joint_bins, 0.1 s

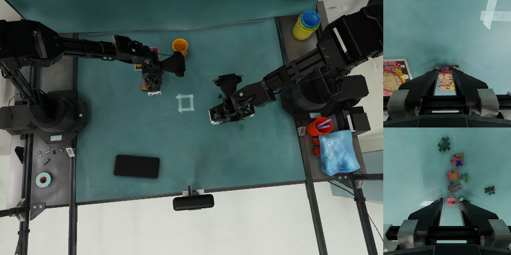R joints 12 10 37 0 43 96, -64 -157 12, 0 0 -100, 8 -100 0, 25. L joints 16 19 22 0 48 15, 108 104 17, 0 0 -100, -100 -1 0, 23. Camera -271 -8 861, 21 -1 -98, -10 -100 -1

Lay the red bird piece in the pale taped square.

128 128 128 128 128 128 88 128 128 128 128 128 128 72
